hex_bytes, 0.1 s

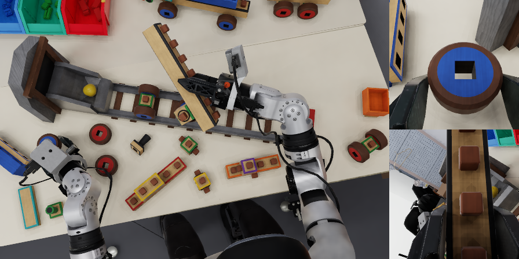R -17 616 247, -95 5 31, 22 81 54, 31. L -331 769 142, -65 47 59, 67 0 74, 51. Camera 822, 0 97 23, 100 0 0

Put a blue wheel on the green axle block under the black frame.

8038067FE7FD7ED7F5FFF8338457A57A6830824E25
